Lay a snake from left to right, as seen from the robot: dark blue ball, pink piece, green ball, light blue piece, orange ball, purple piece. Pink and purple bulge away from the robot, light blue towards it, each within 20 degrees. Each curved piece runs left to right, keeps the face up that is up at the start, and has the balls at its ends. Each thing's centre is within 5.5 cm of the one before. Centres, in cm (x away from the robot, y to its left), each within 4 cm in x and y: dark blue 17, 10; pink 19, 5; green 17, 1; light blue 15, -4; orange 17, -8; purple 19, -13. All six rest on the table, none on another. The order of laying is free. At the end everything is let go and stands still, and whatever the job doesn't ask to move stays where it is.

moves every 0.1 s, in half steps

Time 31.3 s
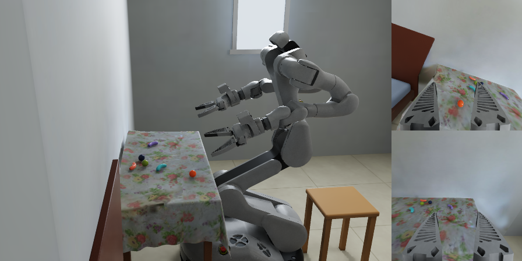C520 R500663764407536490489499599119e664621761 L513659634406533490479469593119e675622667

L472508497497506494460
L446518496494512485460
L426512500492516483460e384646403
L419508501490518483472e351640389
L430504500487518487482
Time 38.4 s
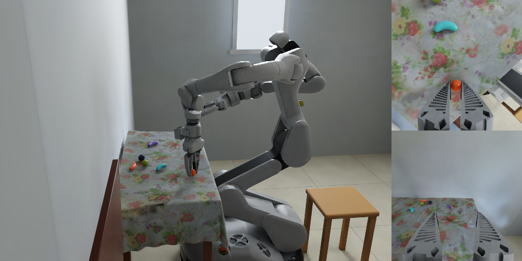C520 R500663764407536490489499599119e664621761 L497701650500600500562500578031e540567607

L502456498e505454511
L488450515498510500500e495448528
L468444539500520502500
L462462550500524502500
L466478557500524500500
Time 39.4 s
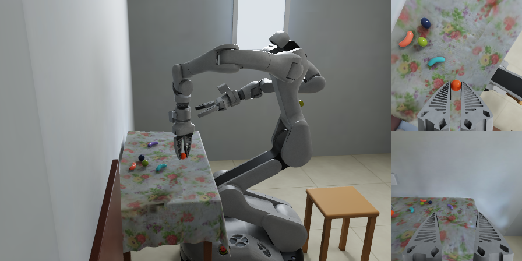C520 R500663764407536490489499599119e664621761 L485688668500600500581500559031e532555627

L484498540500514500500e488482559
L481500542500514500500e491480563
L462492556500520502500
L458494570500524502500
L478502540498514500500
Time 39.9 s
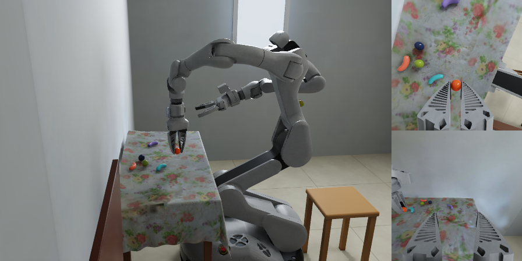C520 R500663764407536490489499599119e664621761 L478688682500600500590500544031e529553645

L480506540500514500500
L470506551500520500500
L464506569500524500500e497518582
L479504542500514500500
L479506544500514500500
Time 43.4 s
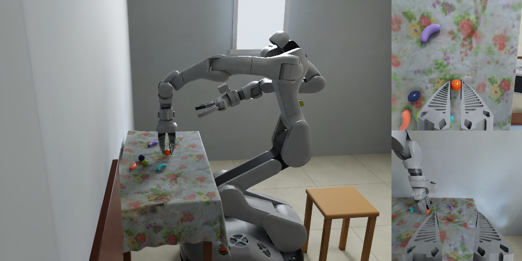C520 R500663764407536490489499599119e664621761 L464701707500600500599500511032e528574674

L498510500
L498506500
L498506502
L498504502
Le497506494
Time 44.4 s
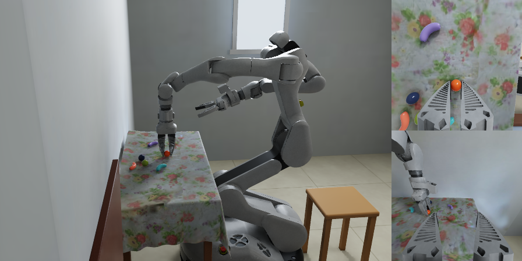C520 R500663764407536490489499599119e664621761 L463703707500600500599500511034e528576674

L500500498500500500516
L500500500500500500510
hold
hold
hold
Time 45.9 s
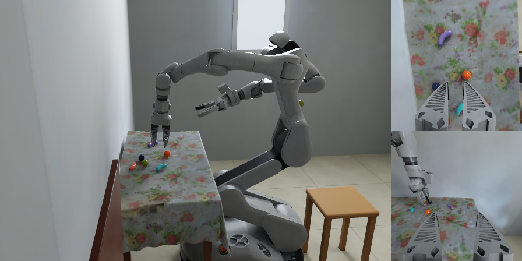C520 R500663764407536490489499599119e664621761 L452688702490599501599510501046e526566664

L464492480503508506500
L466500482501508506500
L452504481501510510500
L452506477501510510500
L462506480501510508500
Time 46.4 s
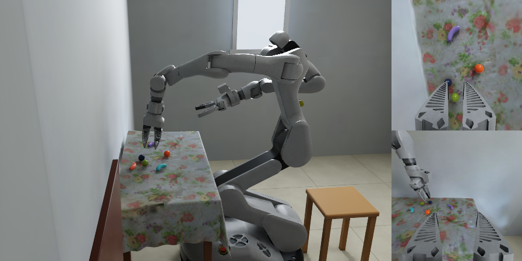C520 R500663764407536490489499599119e664621761 L442688697483598504598517493046e526567660

L470504483501506506500
L475508487500504504500
L479510490500506504500
L487512495500506504500
L488510495500504504500
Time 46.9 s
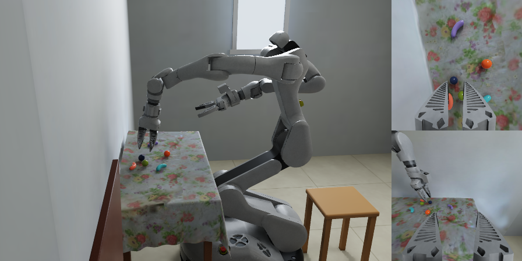C520 R500663764407536490489499599119e664621761 L437689694479598505597521489046e525569659

L488510495500504504500
L488508495
L489508493500504504500
L489508493
L494506497
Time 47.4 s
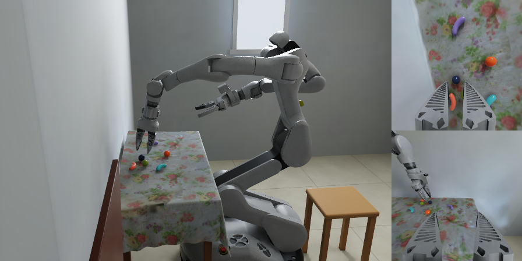C520 R500663764407536490489499599119e664621761 L434691693477597506596524487046e525571658

L498504498
hold
hold
hold
hold
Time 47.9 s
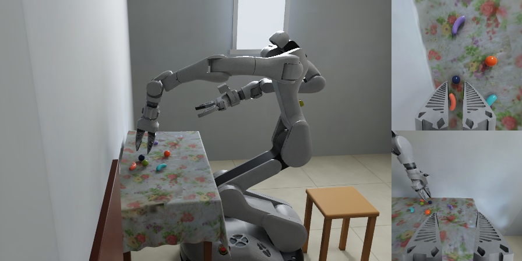C520 R500663764407536490489499599119e664621761 L434691693477597505596524487046e525571659

hold
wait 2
L494516499
L490528499
L496526502
L500524504
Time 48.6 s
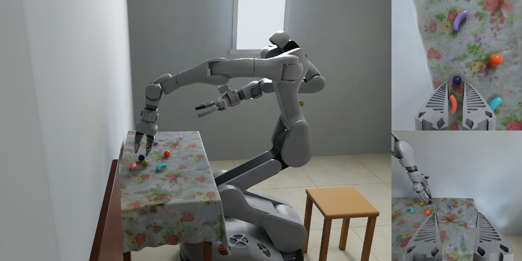C520 R500663764407536490489499599119e664621761 L432695693476597505596524487046e525574660

L500522502
L500522502
L500518502
L500516502
L500514502
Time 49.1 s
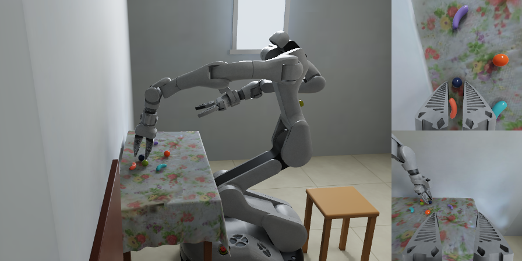C520 R500663764407536490489499599119e664621761 L431699693476597506596524486046e525579663

L500514502
L502510500
L504508500e498504496
L502508500
L504508502
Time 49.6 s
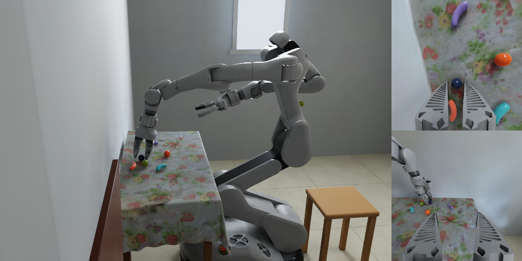C520 R500663764407536490489499599119e664621761 L431701693476597505596524486046e525581664

hold
L502500504
L502498504
L502498504
hold
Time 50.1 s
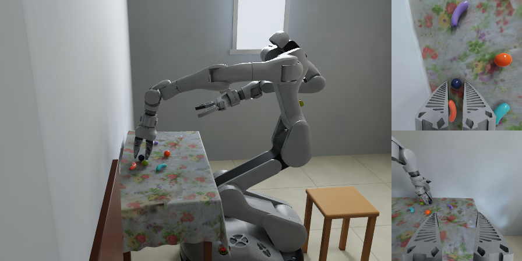C520 R500663764407536490489499599119e664621761 L431702693477597505596524486046e525582665

hold
hold
L500500500500502500478
L500500500500502500478
L502500500500500500491
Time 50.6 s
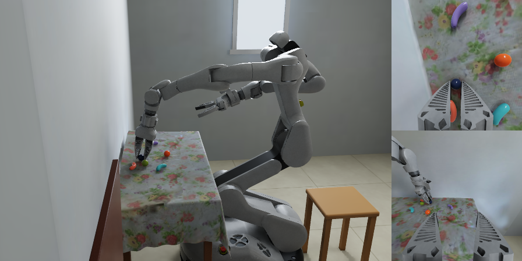C520 R500663764407536490489499599119e664621761 L431701694477597505596524486030e525582665

L500500498500500500495
L500500498500500500495
L500500498500500500495
L500492500500500500505
L500484500
L500466500
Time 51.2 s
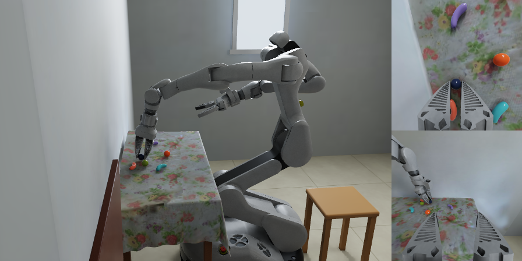C520 R500663764407536490489499599119e664621761 L432700693477597505596524485030e525580663

L500454500
L509448491500498498500
L520450480499498494500
L534460465499500492500
L545470457499500492500
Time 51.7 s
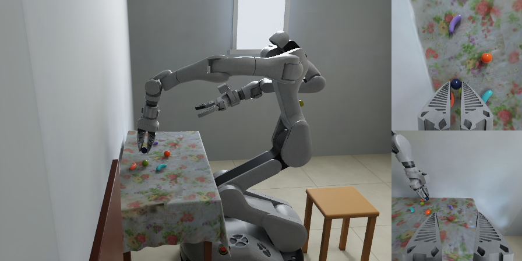C520 R500663764407536490489499599119e664621761 L436690691481598505597520485030e525571657

L543478454497498492500
L541484452497498494500
L552492451499498492500e509474439
L547494455499498492500e508480443
L545496453499500492500
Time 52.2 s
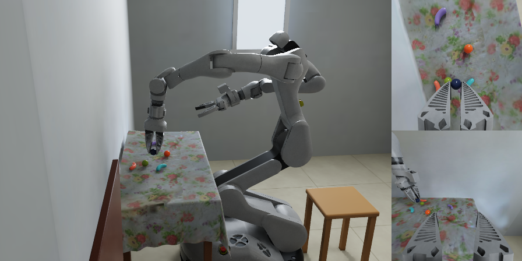C520 R500663764407536490489499599119e664621761 L449688680488599503598512485030e526563643

L550500451497500492500
L545500453497498494500
L547504455497498494500
L551508453499500492500
L545508457499500492500
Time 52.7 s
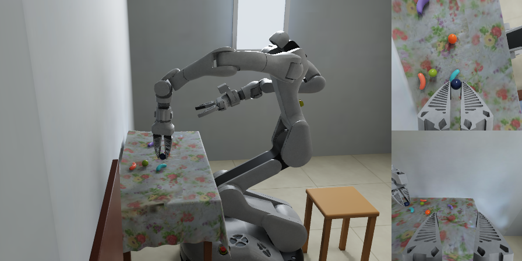C520 R500663764407536490489499599119e664621761 L462689668496600501599504485030e529559633

L538512466499498492500
L533518473499500492500
L524516482
L511520493
L504524496
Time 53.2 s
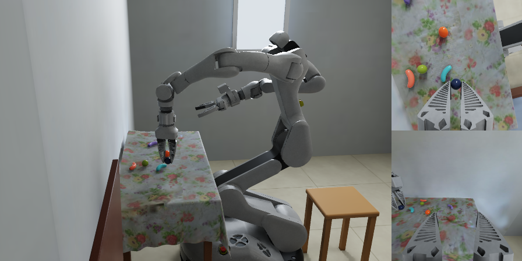C520 R500663764407536490489499599119e664621761 L468693663500600500599500485030e530560629

L502526496
L500522498
L500518498
L500512498
L500512498
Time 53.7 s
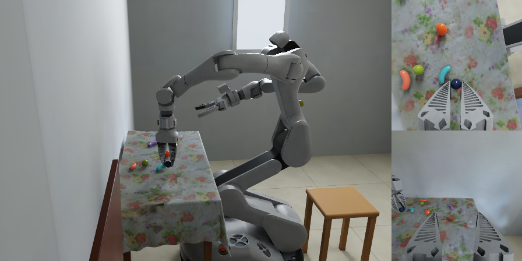C520 R500663764407536490489499599119e664621761 L468696663500600500599500485030e529562630

L498514498
L500516498
L500512498
L500508498
L498504498
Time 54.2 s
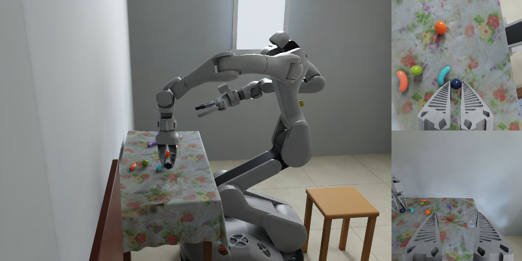C520 R500663764407536490489499599119e664621761 L468699663500600500599500485030e529564630

L498504498
L498502498
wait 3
L500504500500500500509
L502506502
L502510502
L502512502
L502510500
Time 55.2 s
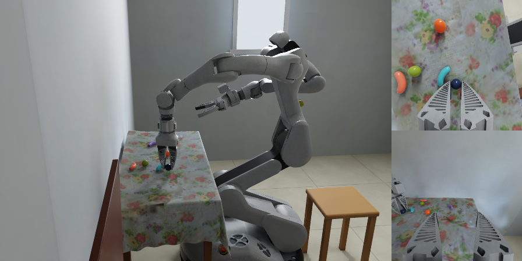C520 R500663764407536490489499599119e664621761 L468701663500600500599500485031e528565630

L502506500
L500506500
hold
hold
hold
hold
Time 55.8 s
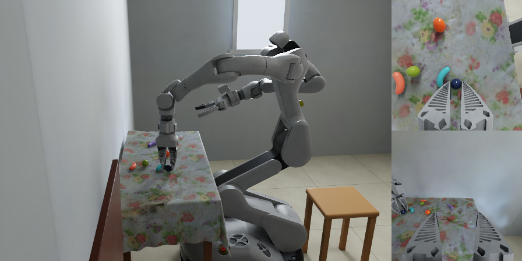C520 R500663764407536490489499599119e664621761 L468702663500600500599500485031e528565631

L500500500500500500517
L500500500500500500517
L500500500500500500510
hold
hold
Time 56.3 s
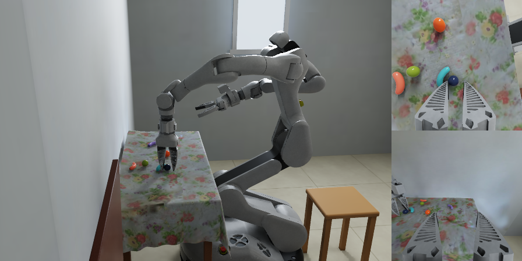C520 R500663764407536490489499599119e664621761 L468702663500600500599500485046e528565631

hold
hold
L500492500
L500484500
L500470500
L502460500
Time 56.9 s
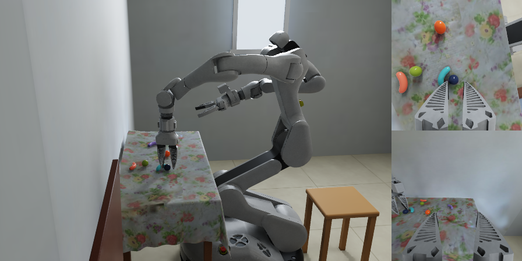C520 R500663764407536490489499599119e664621761 L468698663500600500599500484046e529564631

L496460504500508500500
L491466507500518500500
L478474518500530500500
L473482523500534500500
L482490518500524500500
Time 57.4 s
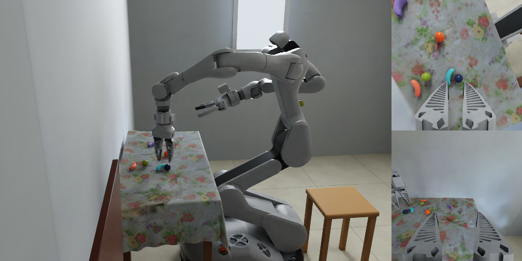C520 R500663764407536490489499599119e664621761 L463692666499600500594501465046e529561633

L486498517500518498500
L484500514500518498500
L486500517500518500500
L488498517500516500500
L490498515500512500500e495498526
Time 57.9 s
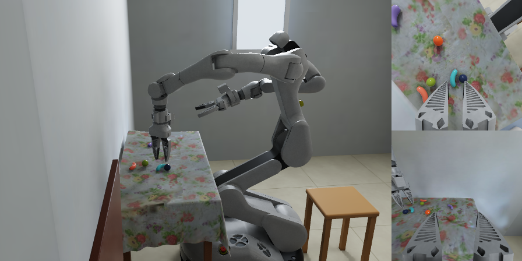C520 R500663764407536490489499599119e664621761 L460692669500600499587500451046e527563638

L493502511500510500500e495498526
L491500511502512500500
L491500513502514500500
L493504509500512500500
L499504506500508498500
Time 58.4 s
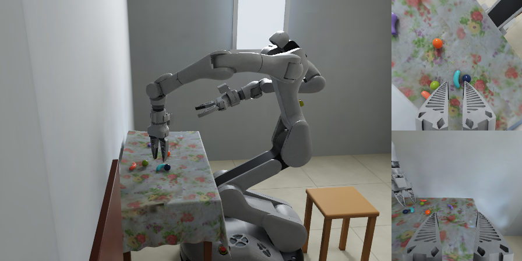C520 R500663764407536490489499599119e664621761 L457693671499600500582500443046e526564642

hold
hold
hold
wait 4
L500498500500490500500
L500496500500478500500
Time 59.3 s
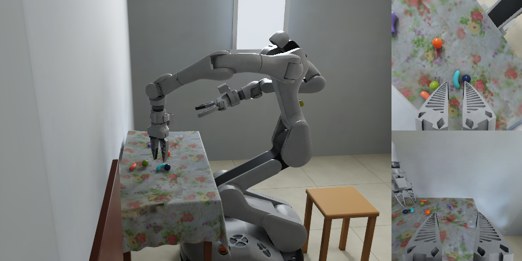C520 R500663764407536490489499599119e664621761 L458693671500600499584500446046e526565642

L504492500500468500500
L504488498500464500500
L504488496500462502500
L507492495500462502500
L509494493500462500500
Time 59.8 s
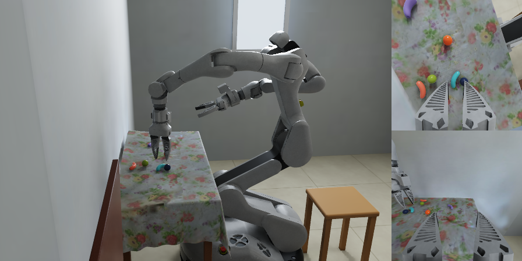C520 R500663764407536490489499599119e664621761 L460691671500600499597500474046e527562641

L509494491500462500500
L509496491500460500500
L509498491500462502500
L511500491500462502500
L513500491500462500500
